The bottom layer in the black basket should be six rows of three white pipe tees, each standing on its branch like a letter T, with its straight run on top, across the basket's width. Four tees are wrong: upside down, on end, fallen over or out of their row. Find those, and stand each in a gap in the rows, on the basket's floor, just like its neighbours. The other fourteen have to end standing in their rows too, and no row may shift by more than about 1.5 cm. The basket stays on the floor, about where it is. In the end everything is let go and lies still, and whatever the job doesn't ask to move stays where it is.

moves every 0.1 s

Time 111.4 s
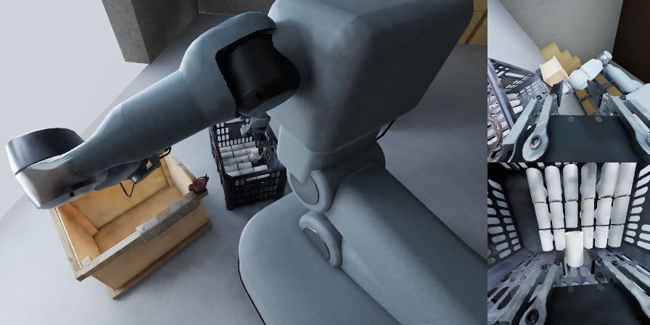C548 R513696439499600500475500597033e567554470 L468625423572485568524413456048e423573311

R499511504e482496495
R501512501e478493494
R501508504
R501507505
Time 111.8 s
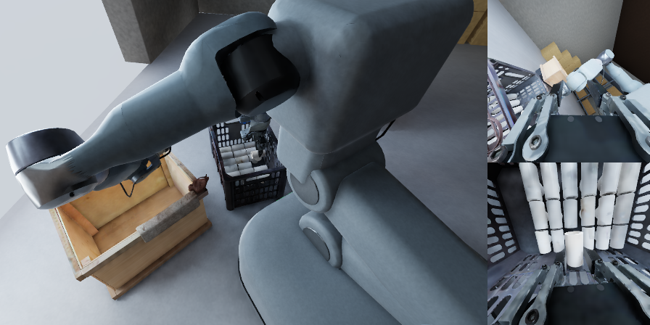C548 R513700439500600500475500597033e562553468 L468625423572485568524413456048e423573311

R499506502
R500507500e488498495
R500507500e486497495
R500504503
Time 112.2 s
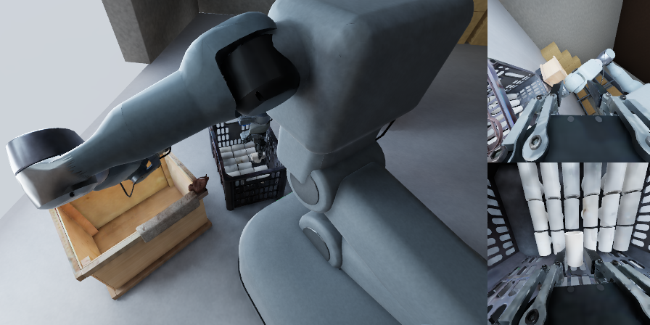C548 R513703439500600500475500597033e558554467 L468625423572485568524413456048e423573311

R500502504
R499500502 Le502503496
Le502503496
hold
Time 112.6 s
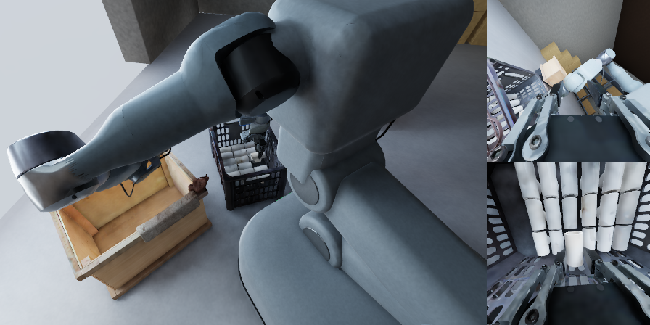C548 R513704440500600500475500597033e558554467 L468626423572485568524413456048e423574310

hold
hold
hold
R501506501501500499490
R502513501501500498490
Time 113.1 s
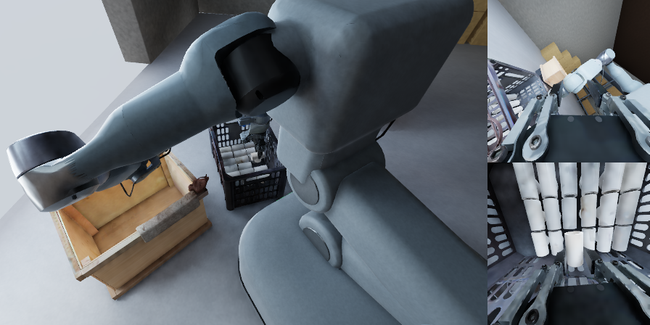C548 R513705440500600501475499597033e557555466 L468625423572485568524413456048e423574310

R503518500
R502518500
R501516501
R500514500
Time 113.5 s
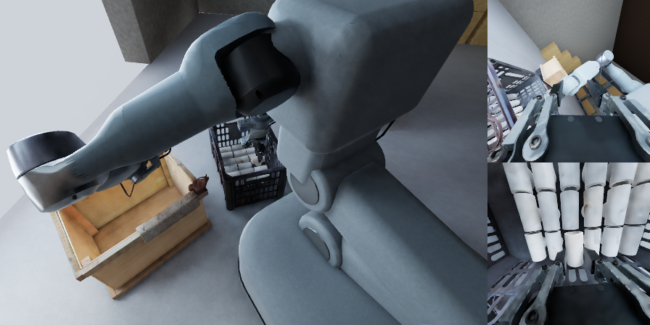C548 R514711440501600501475499597033e556560464 L468625423572485568524413456048e423574310

R501508500
R501506500
R500507500
R500508500
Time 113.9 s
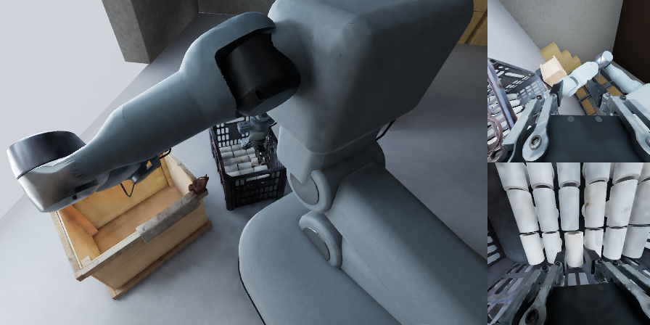C548 R514714440501600501475499597033e555562464 L468625423572485568524413456048e423574310

R500508499
R501508500
R501507499
R501504500
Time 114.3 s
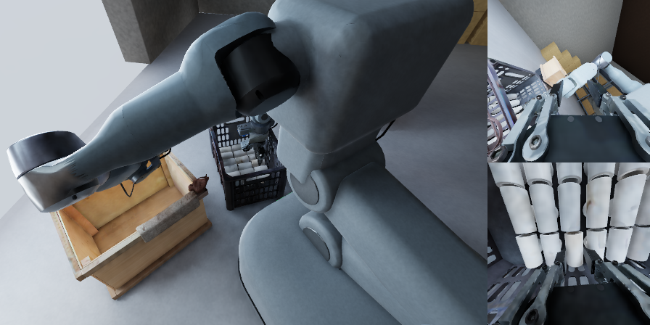C548 R514716440501600501475499597033e555564463 L468625423572485568524413456048e423574310

hold
hold
hold
hold
R500500499500500500514
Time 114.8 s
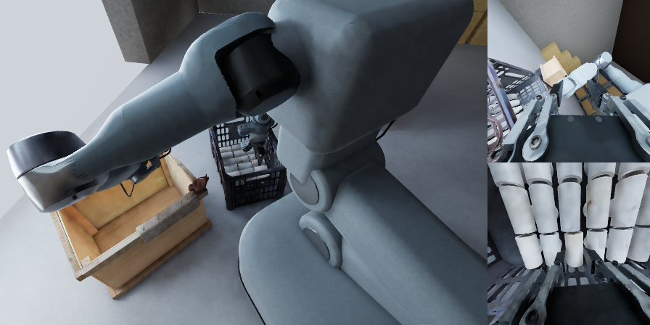C548 R514717440501600501475499597034e555564463 L468625423572485568524413456048e423574310

R500500499500500500506
hold
hold
hold
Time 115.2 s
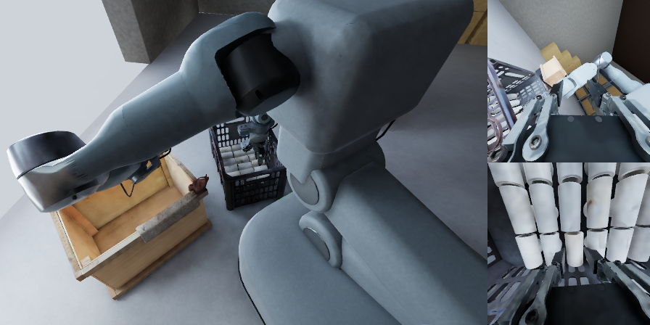C548 R514717440501600501475499597039e555563463 L468625423572485568524413456048e423574310

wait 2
R500487500
R500473500
R493458501499500502500
R489451500499500503500
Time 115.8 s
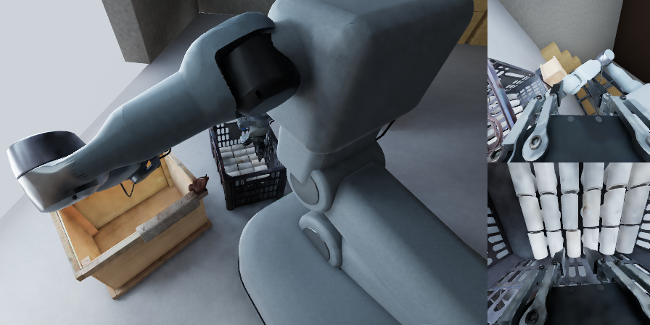C548 R513708440501600501475500597039e556557465 L468625423572485568524413456048e423574310

R483448500498500504500
R479449499498500505500
R476450500498500506540
R476451499498500506540
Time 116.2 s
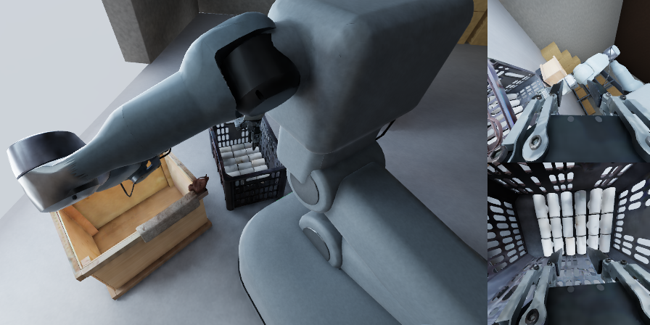C548 R506688440494600498475500597049e560542468 L468625423572485568524413456048e423574310

R475452499497500506531
R474452499497500506511
R478460500498500505500e500466496
R481467500499500504500e495469494
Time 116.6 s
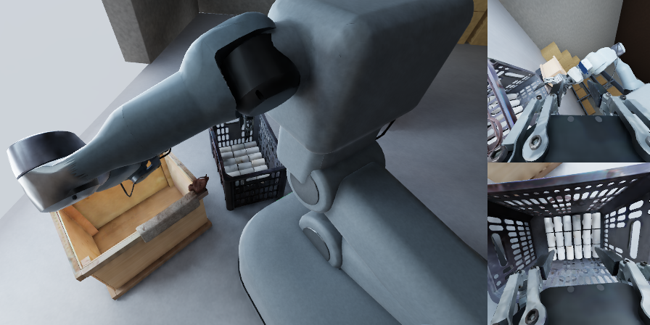C548 R495668439486599494476502597079e563529469 L468625423572485568524413456048e423574310

R491482501
R497493501
hold
hold
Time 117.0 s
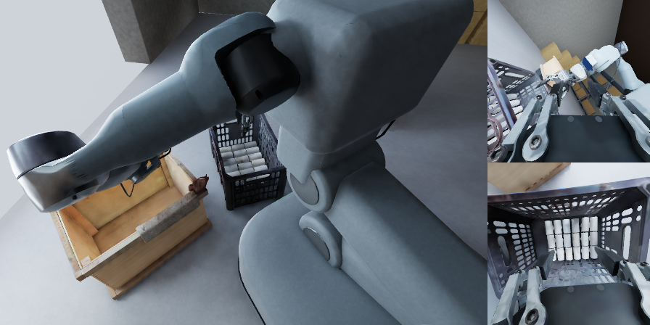C548 R494666440485599495475501597079e563525468 L468625423572485568524413456048e423574310

hold
hold
hold
hold
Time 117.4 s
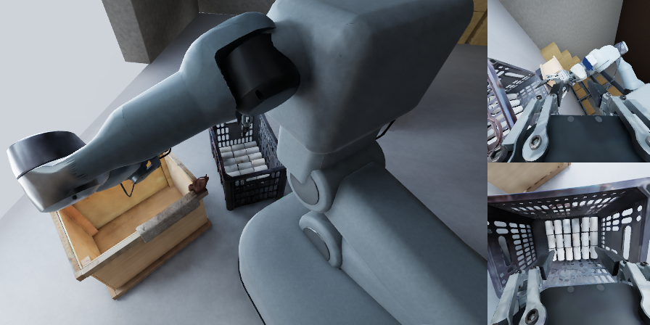C548 R494665440485599495475502597079e563525468 L468625423572485568524413456048e423574310

hold
hold
hold
hold
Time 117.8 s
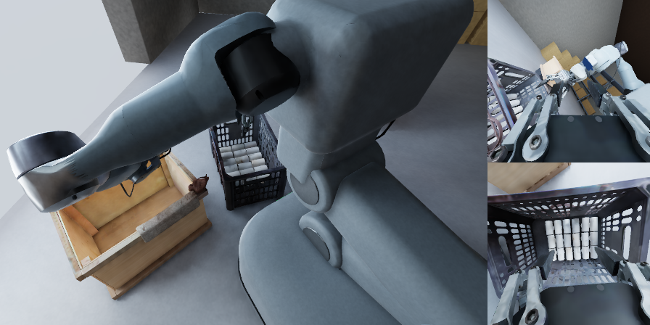C548 R494665440485599495475502597079e563525468 L468625423572485568524413456048e423574310

hold
hold
hold
hold
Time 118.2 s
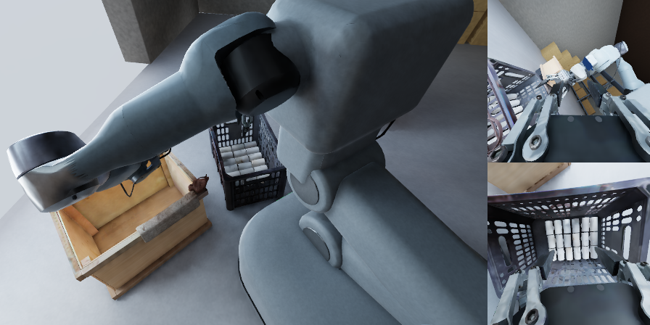C548 R494665440485599495475502597079e563525468 L468625423572485568524413456048e423574310

done
